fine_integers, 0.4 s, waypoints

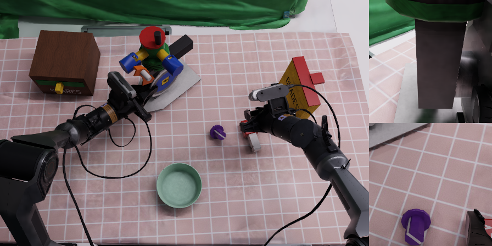R 357 -187 120, 56 32 -77, 35 -93 -13, 28. L 439 81 96, 65 -72 -22, -74 -67 0, 3. Camera 10 -3 912, 37 -1 -93, 1 -100 1
35686,-18736,12000,-27066,-4343,-9309,2819,43867,8128,9552,19429,-8689,15485,288

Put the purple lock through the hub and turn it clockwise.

33173,-15273,9706,-27332,-4111,-7902,4093,43867,8127,9552,19428,-8681,15501,0
